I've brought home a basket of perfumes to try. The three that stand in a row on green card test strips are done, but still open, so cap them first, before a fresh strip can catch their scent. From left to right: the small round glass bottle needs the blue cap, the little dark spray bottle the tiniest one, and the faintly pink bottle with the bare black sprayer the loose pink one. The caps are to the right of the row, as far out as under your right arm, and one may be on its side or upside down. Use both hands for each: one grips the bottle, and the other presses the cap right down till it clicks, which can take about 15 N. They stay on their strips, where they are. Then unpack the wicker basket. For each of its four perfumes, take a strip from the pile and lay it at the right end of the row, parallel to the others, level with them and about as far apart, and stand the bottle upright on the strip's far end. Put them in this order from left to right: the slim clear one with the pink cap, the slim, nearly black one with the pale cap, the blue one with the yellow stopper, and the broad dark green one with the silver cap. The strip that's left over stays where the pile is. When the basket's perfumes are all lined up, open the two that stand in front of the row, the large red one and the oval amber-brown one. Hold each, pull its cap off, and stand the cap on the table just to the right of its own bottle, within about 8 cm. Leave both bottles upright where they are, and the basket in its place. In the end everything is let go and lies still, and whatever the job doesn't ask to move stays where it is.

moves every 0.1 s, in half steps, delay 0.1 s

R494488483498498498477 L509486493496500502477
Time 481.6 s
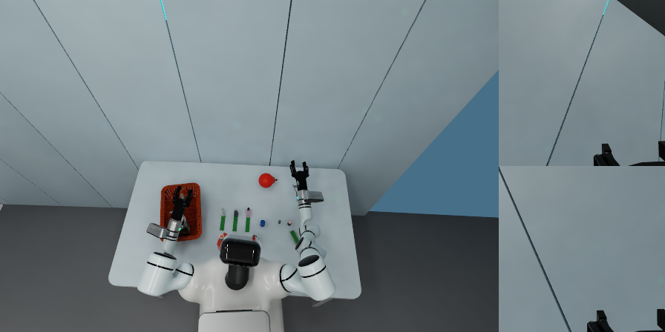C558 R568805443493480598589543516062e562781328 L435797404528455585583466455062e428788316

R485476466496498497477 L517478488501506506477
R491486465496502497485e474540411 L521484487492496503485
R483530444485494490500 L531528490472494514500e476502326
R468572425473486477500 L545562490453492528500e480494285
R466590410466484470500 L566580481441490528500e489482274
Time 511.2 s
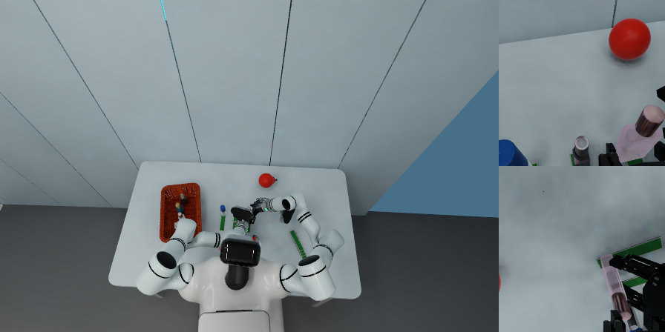C558 R511841396453584527449499414032e579774331 L506862397518574565596500473051e444776341

R620530462474536473500 L488464467
R618538461472538471500 L449450466498498502500
R614538461472538473500 L412444473496496502500
R614538461472538473500 L378454490495492505483
R616538461472540473500 L365464501493492505483
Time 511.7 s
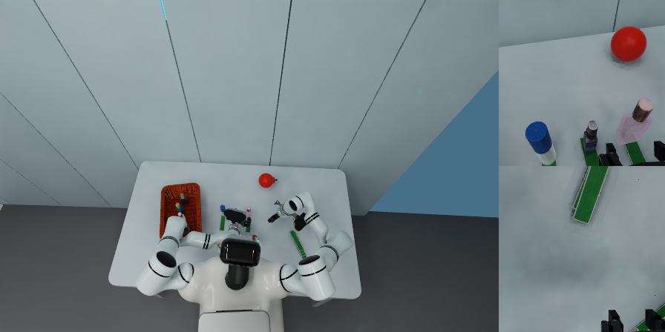C558 R537847387477596518426495433035e585772329 L500852390519575563596498473051e435774342

R603532467477536477500e495500505 L362468506493490505488e381468483
R591526470479530478500e491502505 L362468506492490503500e381464471
R557520476484520486500 L363472500490490503500
R534512485489512493500 L363472500490490503500
R513504494496506499500 L365474499490490503500
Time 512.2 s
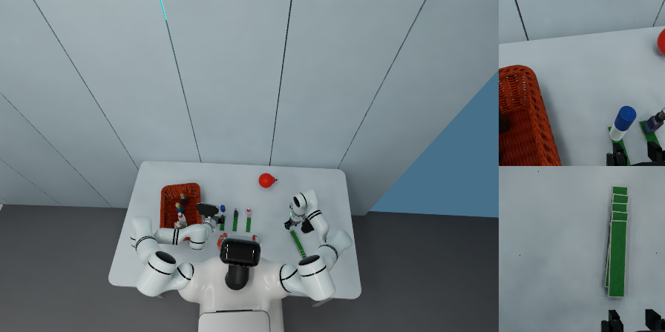C558 R561855379499600501409500459035e585771330 L467842389514581558598498480035e405763339

R506500497 L363478498489488506500
L362482496487488506500e423416453
L364484495487488506500e433414450
L376492490486486504500
L388494492486486504500
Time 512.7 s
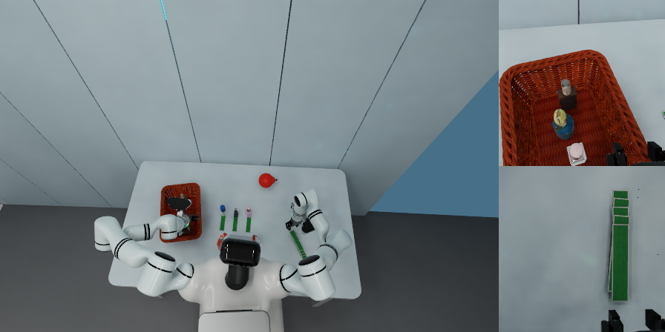C558 R562856378500600500408500460035e585771331 L436838387507587549599499488035e386743330

L423496496490490503500
L447496499494494503500
L479500497
L488498500
hold
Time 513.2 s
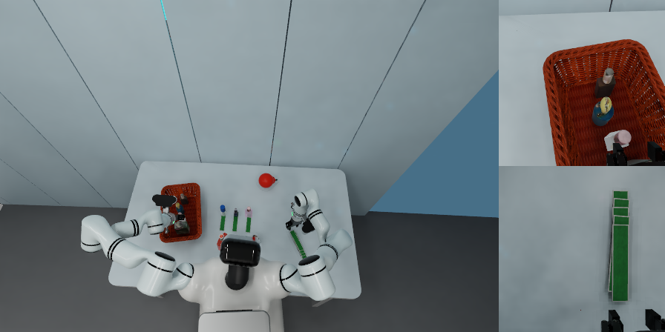C558 R562856378500600500408500460035e585771331 L422837386503590544600500494035e382732327

hold
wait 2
R499524496
R501548492
R501558490
R499554494
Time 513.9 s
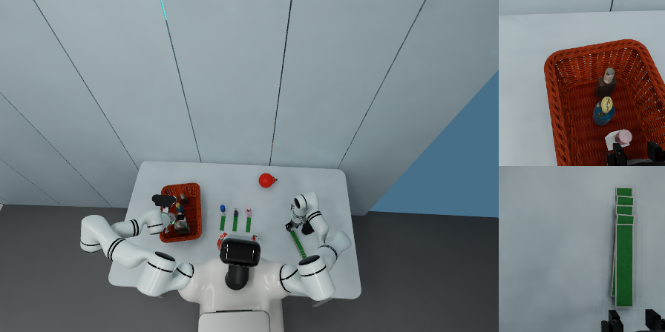C558 R563861378500600500408500461035e584772330 L421837386503590544600500494035e382732327

R498538498
R498522498
R498510500500500498482
R498506500500500498482
R498502502502500500488
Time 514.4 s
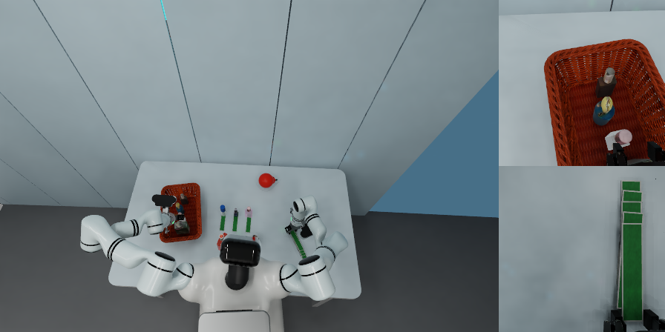C558 R563868377500600499408500461026e582774329 L421837386503590544600500494035e382732327

hold
hold
hold
R500502502500500500506
R498476502500496500500 L499520510
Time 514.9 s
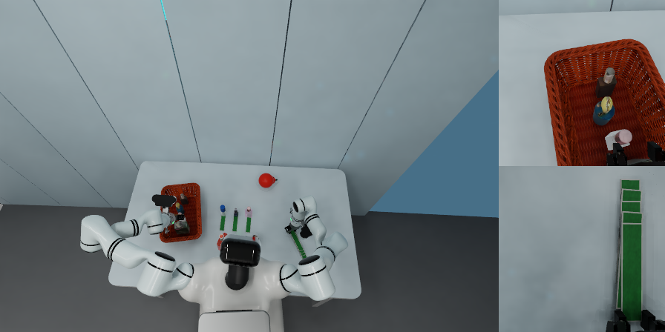C558 R563868377500600500408500461022e582774329 L421837386503590544600500494035e382733327

R494450501500492500500 L499538520
R476454501500456500500 L503548526
R460474501500422500500 L510550527
R450484502500412500500 L510536519
R450484504500412500500 L509520511
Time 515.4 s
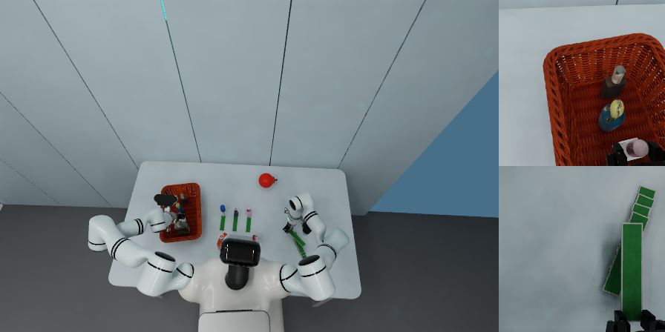C558 R557861376501600499430500429022e583772332 L420846391502590543600500494035e384739329

R450486504500412502500 L507508507502500500465
R448488505500412502500e478494521 L502504504502500500465
R448492505502414500500e474498519 L502502500500500500478
R443496499500414500500 L500502500500500500483
R443500499500412502500 L500502500500498500483
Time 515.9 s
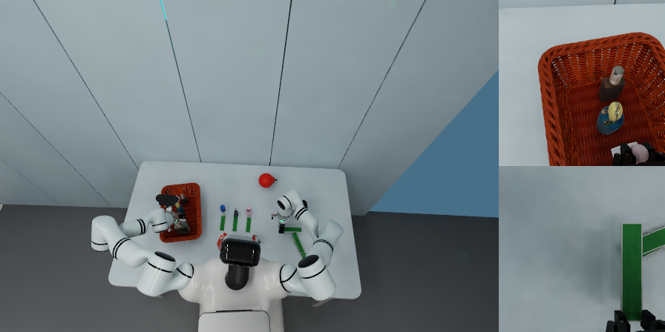C558 R546859377501600500503500400022e578769338 L421848392502590544600500494018e385741330

R444502503500412502500 L500500500500498500483
R446508501500412500500
R444510501500412500500
R444512501500414502500
R444514501498414502500
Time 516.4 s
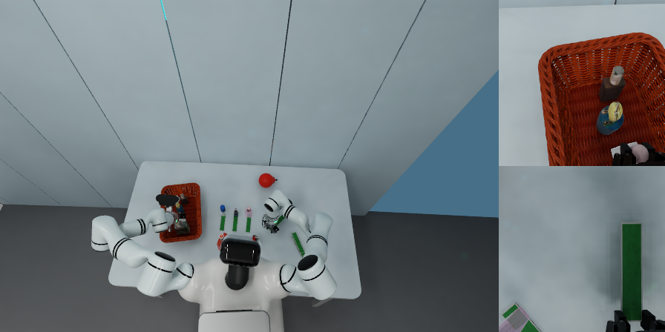C558 R533861376501600500576499435022e570766344 L422848392502590544600500494018e385742330

R446516501498414500500e451502512
R441518499500414500500e449502509
R459528497500448502500
R479536497500484502500
R500530498
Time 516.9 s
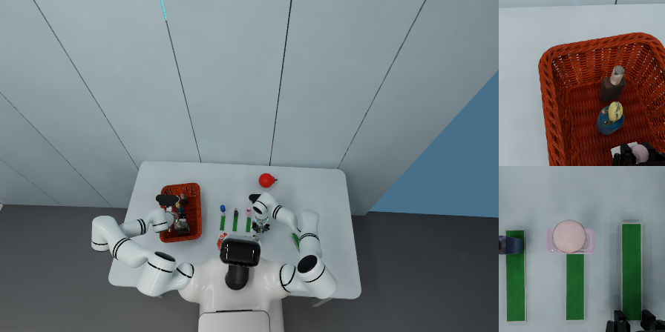C558 R522866377500600501600500492023e561766346 L422848392502590544600500495018e385742330

R498518496
R498508496
R499504496
hold
hold
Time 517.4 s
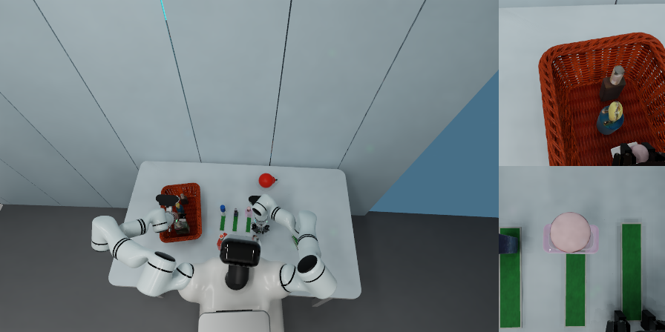C558 R522870377500600501600500492023e559767345 L422848392502590544600500495018e385742330

hold
R500500498498498500514 L500474500
R500500498498498500513 L500446500
R498500498500500500510 L509402509
R494502499 L518376512
R496478499500502502500 L563394518504504501490
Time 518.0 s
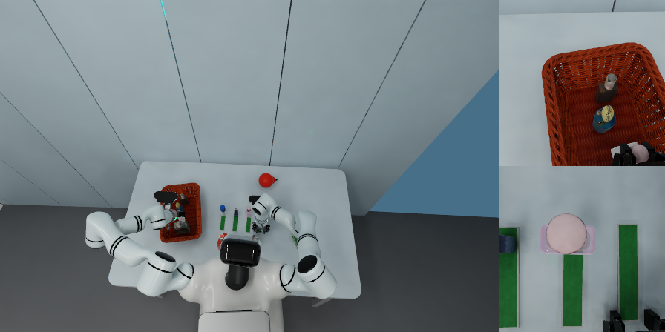C558 R522869377501600500600499493032e559767346 L423836391502590543600500495018e385733332

R498454496 L598426522504506501490
R522456499500534500500 L636454519502510498490
R543470503500568500500 L641466518502508498490
R557486501500580498500 L647472515500508498490
R554492499500580498500 L647472515500508498490
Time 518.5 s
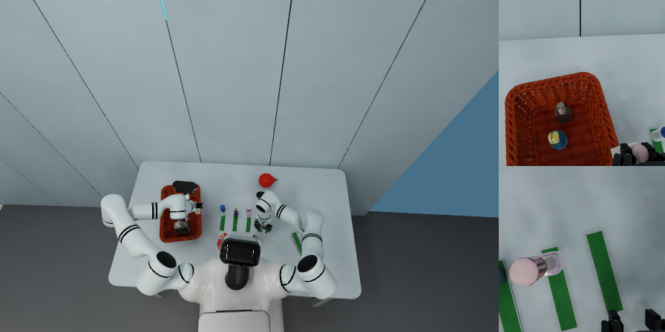C558 R525862377500600500595500468035e565766346 L445822394502590544600501493018e395729346

R552494495498580500500 L649472515502510498490e616528568
R552494497500582500500 L649472513502510498490e622524555
R554494497500582498500 L648480509500508498490
R552494495498580500500 L648482507500508498490
R552494495498580500500 L650490505500510498490
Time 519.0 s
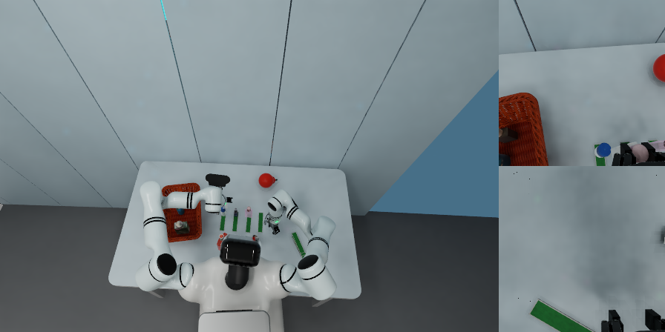C558 R537860377500600501546500411035e573769341 L478816399504590544599500489018e423734361

R554496495500582498500 L648498505500510498490
R552496495500582498500 L643522502500512498490
R552494495500580500500 L641540498500514498490
R552494495500580500500 L606580492500514500490e591556468
R552494495498582500500e506520469 L575608486500514500490e564572462
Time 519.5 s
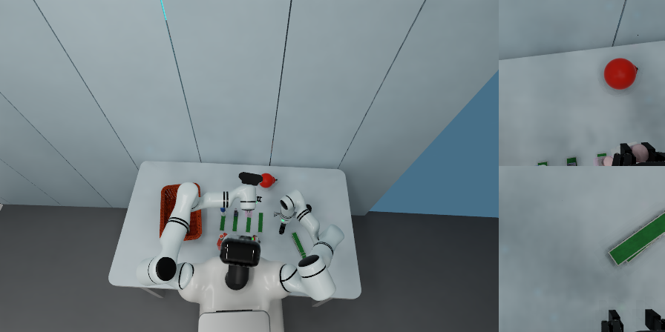C558 R550858377500600501465501406035e579772334 L514821402508590544598500482018e455739361

R550494496498582500500e500522472 L544624482498512500490
R545498490498580500500 L534620483498512500490
R539498491498572500500 L521586489500508500490
R538496495500564500500 L515554490
R526498495500542500500 L510526499
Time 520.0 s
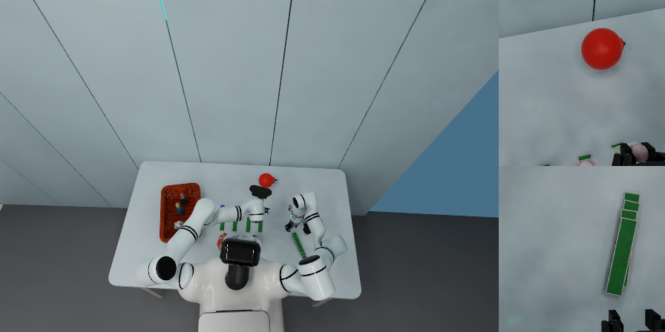C558 R562856377500600500412500453035e581775328 L523847400511590542597501474018e466753352

R516500496498526500500 L504516499
R506498497498512500500 L504506499
Le502492504
Le502490504
L504498501
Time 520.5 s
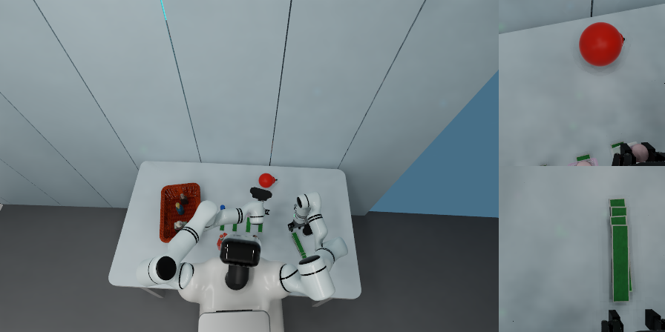C558 R565856376500600499405500468035e581776326 L523849399511590543596501474018e467754351

hold
hold
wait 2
R499524496 L502500500500500498514
R501548492502498502500 L502498500500500498514
R500560488 L502498502500500500512
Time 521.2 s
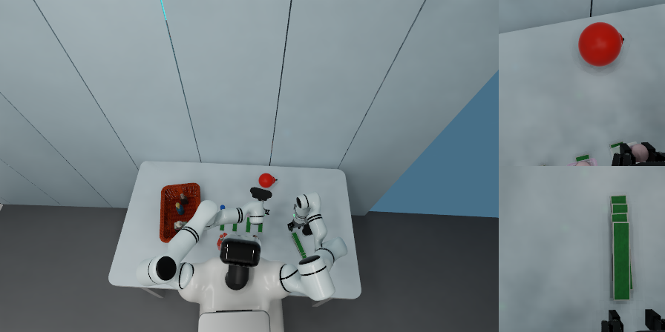C558 R565858377500600501405500468035e580777326 L524849399512590543596500473023e467753351

R503556490
R499538494 L498474488
R499522494 L496452472
R499512496498500500483 L450438486e439452546
R501508496498500498483 L413434497e406450552
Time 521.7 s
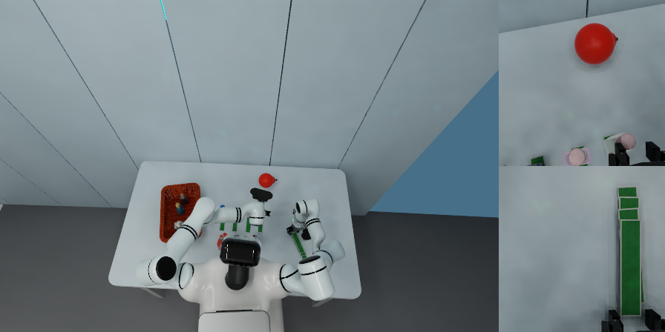C558 R565868375500600500405500468032e579779324 L523843395513590542596499472030e462751354

R500504500500500500488 L372460521502500502500
R498502500500500500495 L361486536502502502500
R500502500500500500495 L350504540
R500502498500500500495 L357502537500500500500
R500502500500500500505 L357502533e364492477
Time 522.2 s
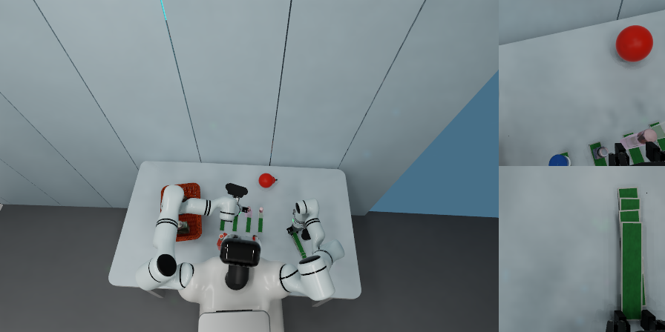C558 R565868375500600500405500468022e578779324 L498837397513590542595500470030e437744362

L353502535502500502500e370488464
L355504531
L355502531500500500500
L356502529
L353502529500498500500
